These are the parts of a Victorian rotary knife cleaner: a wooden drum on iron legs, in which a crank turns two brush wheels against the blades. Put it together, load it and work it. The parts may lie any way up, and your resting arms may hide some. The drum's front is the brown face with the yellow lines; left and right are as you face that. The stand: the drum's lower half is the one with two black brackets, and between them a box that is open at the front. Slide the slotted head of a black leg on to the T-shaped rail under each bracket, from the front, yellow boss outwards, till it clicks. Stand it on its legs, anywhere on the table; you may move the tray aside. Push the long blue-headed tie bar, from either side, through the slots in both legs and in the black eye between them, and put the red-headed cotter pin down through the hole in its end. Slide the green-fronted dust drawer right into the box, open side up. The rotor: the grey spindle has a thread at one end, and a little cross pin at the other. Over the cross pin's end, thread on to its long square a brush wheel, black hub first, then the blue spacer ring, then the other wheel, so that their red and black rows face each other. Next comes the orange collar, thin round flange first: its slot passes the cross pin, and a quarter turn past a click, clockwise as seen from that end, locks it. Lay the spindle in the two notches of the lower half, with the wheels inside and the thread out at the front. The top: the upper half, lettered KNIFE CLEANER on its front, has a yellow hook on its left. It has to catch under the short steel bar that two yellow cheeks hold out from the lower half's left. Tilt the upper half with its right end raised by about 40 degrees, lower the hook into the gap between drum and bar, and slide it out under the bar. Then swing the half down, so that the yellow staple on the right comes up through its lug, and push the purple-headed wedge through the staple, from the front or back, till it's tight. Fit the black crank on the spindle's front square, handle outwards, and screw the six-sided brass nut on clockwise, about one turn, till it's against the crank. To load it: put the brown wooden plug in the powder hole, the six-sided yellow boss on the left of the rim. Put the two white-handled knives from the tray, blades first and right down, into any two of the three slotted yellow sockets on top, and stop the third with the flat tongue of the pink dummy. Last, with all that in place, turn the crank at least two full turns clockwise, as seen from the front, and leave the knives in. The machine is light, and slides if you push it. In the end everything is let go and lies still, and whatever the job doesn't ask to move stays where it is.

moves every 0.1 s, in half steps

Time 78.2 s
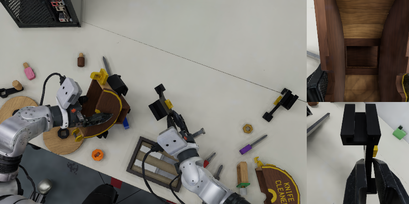C572 R510712312468525591577451540008e555682239 L472706313584543532549461422062e416696261

R430494541519464467493 L454502547529480536490
R439496557517472474493 L452502547531480535490
R453504560509486484493 L455504544531482535490
R469502556503496492493 L457504543529482536490
R476496546 L463500543529480536490
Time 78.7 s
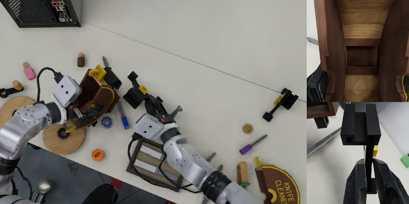C572 R497712321456523587562438548008e547685249 L466708319571553546561486422062e414694261

R480490541 L467500541531480535490
R493490526 L480498536532480537490
R502492514 L491498532532480537490
R505494507 L492494523523486525490
R502492506 L485496517514490514490
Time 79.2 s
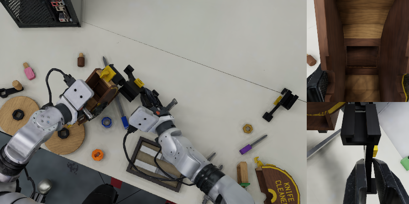C572 R494712326457524587562437548008e543685252 L467710323554558560567513427062e416694264

R501492504 L479492517509490507490
R501492504 L480488519509490505490
R499494503 L479488517508490503490
R499496503 L481488516508492503490
L483488516508492503490
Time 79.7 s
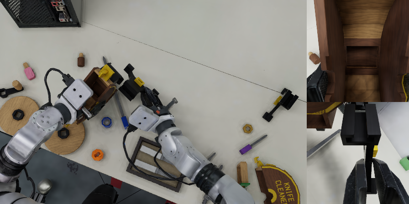C572 R494711326457523587562437547008e543685252 L465710324552558563568516429062e416694264

L489492511505496502490
L494496507
L497498503
hold
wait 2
R497498503502500499493
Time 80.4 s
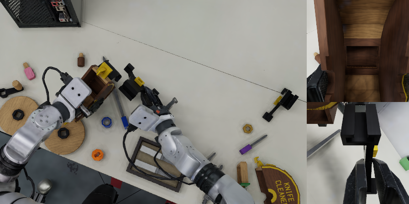C572 R494711327457523587562437547008e543685252 L464709325550557565569518430062e415694264

R492498507
R493498509
R495498509
R495498509
R490498508
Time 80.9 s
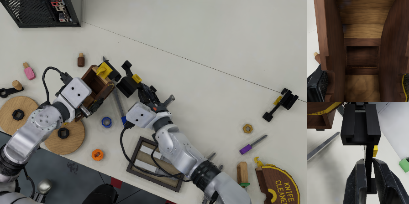C572 R492710329457522588562437546008e541685254 L464709325550557565569518430062e415694264

R490498508
R491498510
R492500512
R493500509 L503500497
R493498509 L507502495
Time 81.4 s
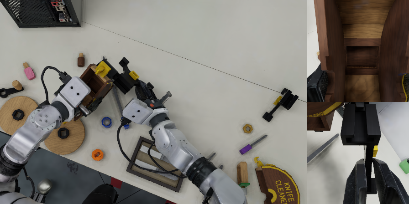C572 R491710331458523588562437546008e539685255 L463709326549557566570519431062e415693264

R489496509 L505502496
R489494509 L503500497
R487494510502498499493 L505502496
R487492510 L505502496
R489494509 L505502496
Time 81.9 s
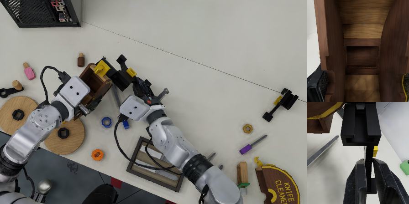C572 R489710333458523588562437546008e536685257 L462708326548557567571520433062e415693264

R489492509 L508502493
R486492512 L508502493
R485490510 L510504492497504497490
R485490510502496499493 L511504491497506497490
R483488511 L513504488497506497490
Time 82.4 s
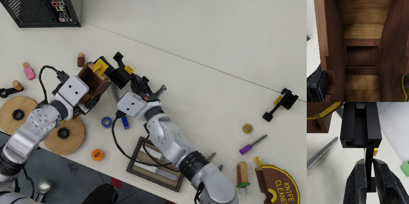C572 R488710335458524588562437547008e534685258 L461708327546556569572521434062e415693264

R483488511 L514506488495508498490
R480488510 L516506487494508496490
R478486511 L518506486494508496490
R478486511 L516506487494508496490
R478484511504494500493 L518506486494508496490
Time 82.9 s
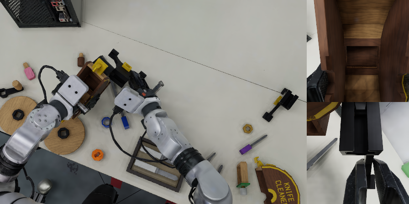C572 R486710337459525587561437547008e530685260 L461708327546556569572522435062e415693264

R476482510504494500493 L518506486494508496490
R475482508504494500493 L518508486494508496490
R473482509505494502493 L519508484494510496490
R471482509505494502493 L519510484492510497490
R473480509505494502493 L521510483491512495490
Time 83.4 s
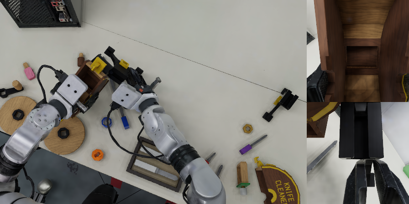C572 R484710340458526587561437548008e527684261 L460707328544555571574523436062e415693264

R473480509506494500493 L522510480491512495490
R471478509506494500493 L526510479491514495490
R471478509506494500493 L527510476491514495490
R476480505507494501493 L531512475489516494490
R479480502507494501493 L532514472489516494490
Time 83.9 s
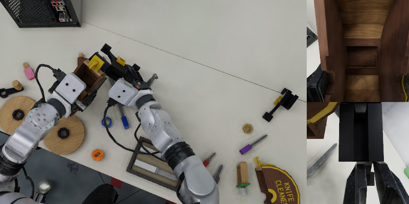C572 R482710342458527587561438549008e523684262 L459707329542555573575525438062e415693264

R480480499507494501493 L534514471489518494490
R482480499506494500493 L534514471489518494490
R482480499506494500493 L534514471488518492490
R480480499507494501493 L534514471488518492490
R482480499507494501493 L534514471489516494490
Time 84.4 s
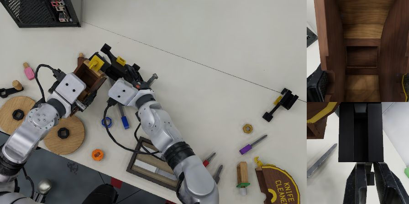C572 R482710342458527587561438549008e523684262 L459707329542555573575525438062e415693264

R482480499507494501493 L534514471489516494490
R486484497506496500493 L534514471489518494490
R491486495506496500493 L534514473488518492490
R495490493504496500493 L534514473486518493490
R496494491 L532516472487516494490
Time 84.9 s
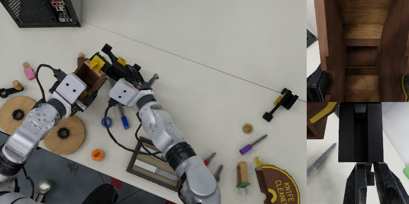C572 R483710341458526587561438548008e524684262 L460707329543554572574524437062e415693264

R498498490503498501493 L530516473487516494490
R494496491 L526514474489514494490
R496494491 L525514477489514494490
R499492487504496500493 L525512477491512495490
R497492488504496500493 L524512480491512495490
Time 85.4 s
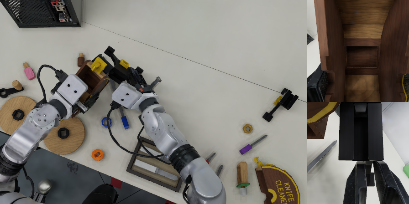C572 R485710339458526587561437548008e527684261 L461707328545555570573523435062e415693264

R500500500500500500493 L520512481492510497490
R500500500 L519512482490510497490
L519512482492510497490
R500496500 L521510483491510495490
R498494501 L519510484491510495490
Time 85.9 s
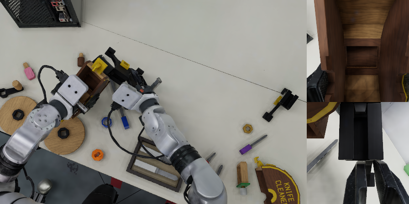C572 R485711339459527587561438549008e528684260 L461708327545556570573523435062e415693264

R500494500 L519510484491510495490
R500492496504498500493 L519510484491510495490
R503490490506496500493 L519508484492510497490
R501490491506496500493 L517510484492510497490
R497490488506494500493 L514510486492508497490
R497490486506494500493 L512510487495506498490
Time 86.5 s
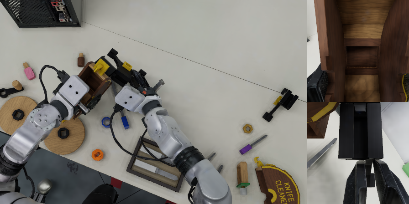C572 R487710338458526587561437548008e530684260 L462707327548556568571521433062e415693264

R493490488506494500493 L511510489495504498490
R492488486506492500493 L505508491
R491484484509492501493 L504506494
R488484487507492501493 L501504497
R479484496508496503493 L497504499
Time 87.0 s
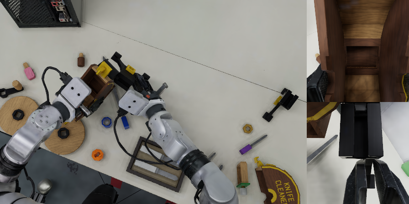C572 R489710336458526587561437548008e533684258 L464708325550556566570518431062e415694264

R473482502509500505493 L496504501
R474482504509502505493 L496502501
R474480506508496503493
R474478506507492501493
R473476509506488500493 L504500499
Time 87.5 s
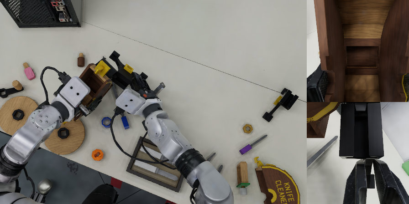C572 R487711337459526587562437548008e531685259 L462708326547557567572520433062e415694264

R474474510506486500493 L505500496
R472474511507492501493 L509500494
R470472510510500504493 L510500494499506498490
R471472509510502504493 L513500490497508497490
R473472509510498503493 L515500490497508497490
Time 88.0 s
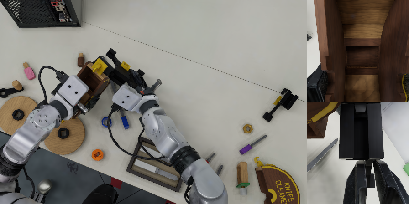C572 R485711339459526587562438548008e528685260 L461708327545556569573522435062e415694264

R474472510509492501493 L517500489496510495490
R474470510508488499493 L518502486496510495490
R474470510508486499493 L522502485496512495490
R472470511509492501493 L524502484494512496490
R470470512510500503493 L525504481494512496490
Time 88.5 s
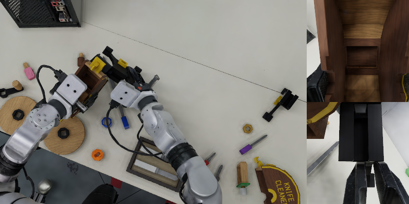C572 R483711341457528586560438550008e525684261 L459708328543556571574523437062e415693264

R471470509510502504493 L527504481493514494490
R471470509512498502493 L530504479493516492490
R472468511511492500492 L532504477493516492490
R500500500500500500492 L533504476493516492490
R500500500 L535504475493518492490
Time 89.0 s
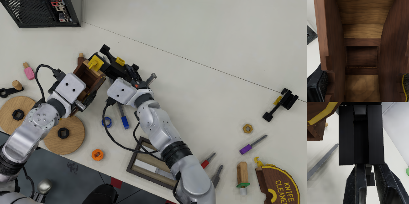C572 R482711342458528586561438550008e521684262 L459708329541556572575524438062e415693264

R496496500 L535504475493518492490
R496492501 L534502478494518491490
R498490501 L534500478494518491490
R497488497 L534500478494518491490
R499488496 L534500478494518491490
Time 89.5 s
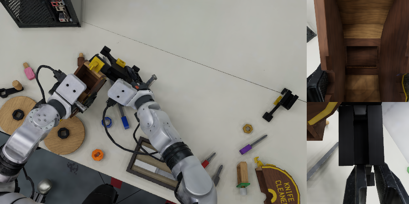C572 R482712341459529586561439550008e522684262 L459708328542556571575523438062e415693264

R496490495 L533500480494516491490
R495490498 L531500481495516493490
R493490499 L531500481495514493490
R491488499504496500493 L529498482495514493490
R491488499506496500493 L529498482495514493490
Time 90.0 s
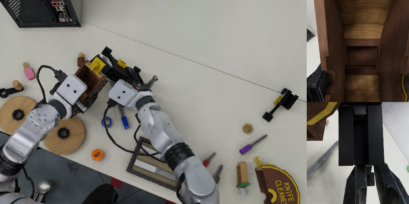C572 R483712341459529586562439550008e524684261 L459709328543557571574523437062e415693264

R491488499506496500493 L529498482495514493490
R492488501506498500493 L529498482495514493490
R494486496506496500493 L529498482495514493490
R497482493508494499493 L529498482495514493490
R494484491509494501493 L527498482495514493490
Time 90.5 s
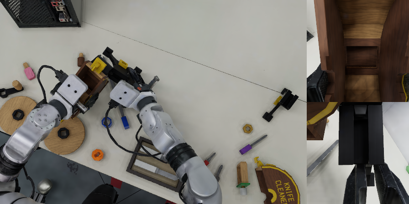C572 R484712340459529586561438550008e525684261 L460708328544557570573522436062e415693264

R494482490509494501493 L524500484495512493490
R494478490511494500493 L522500485496512495490
R490478491509494501493 L520500485496510495490
R489480489510492503493 L516502487497508497490
R490478487510492503493 L514502488497508497490
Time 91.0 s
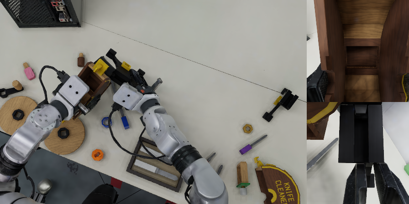C572 R486711339458528586561437549008e528684260 L462708327547556568572521434062e415693264

R487478488510492503493 L513502490497508497490
R500500500500500500493 L510502492497506497490
R500500500 L506504493
L506504493
R497492499 L509500494
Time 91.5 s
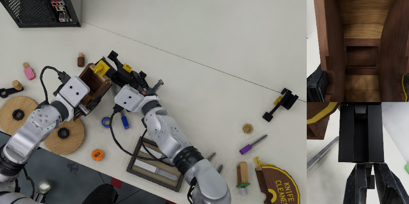C572 R486711338458529586560438550008e530684260 L462709326547557567571520433062e415694264

R498490501 L509498494
R498490501 L509498494
R496490501 L509498496
R497486497507496501493 L509498496
R495480493509494501493 L509498496
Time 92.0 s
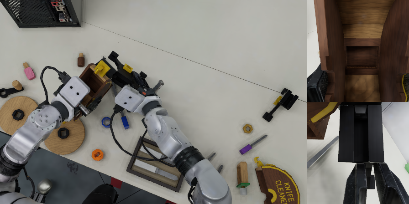C572 R486712337458529586560438550008e530684260 L463709326548557567571520432062e415694264

R495480493511494500493 L507498495
R491476493512492502493 L504498499
R487474490512490504493
R485474491512490502493
R479476496512496504493
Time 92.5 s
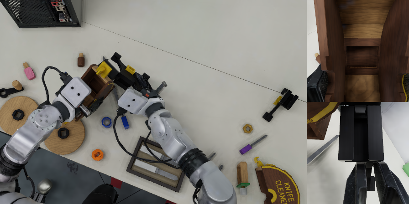C572 R488711336457527586560437549008e532684259 L464708325550557565569518430062e415694264

R473478502511504506493 L496500501
R472478505512506508493 L496500501
R471476507509498505493
R471474509507490501493
R472474511506484500493 L505500496
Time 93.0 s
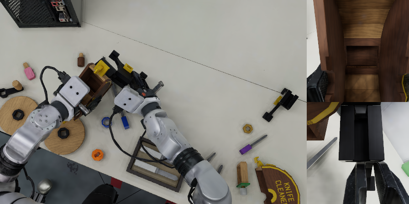C572 R486711338459526587561437547008e530685260 L462708326547557567572520433062e415693264

R472472511506484498493 L509500494
R470472512509492501493 L510500494
R470472510510502504493 L511500491499506496490
R470470510512506508493 L515500490499508496490
R472470511510500504493 L519500488497510497490
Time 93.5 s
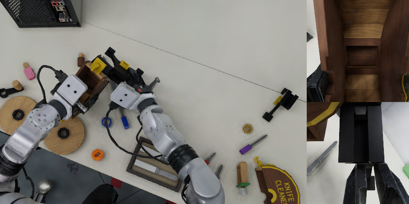C572 R484710340459526588562437547008e526684261 L460708328544556570573522436062e415693264

R472472511509490501493 L522504485496510495490
R473472513507484497492 L524504484494512496490
R473470513507484497493 L526504483493512494490
R470470512509492501493 L527504481493514494490
R470470510510502504493 L530506477493516494490
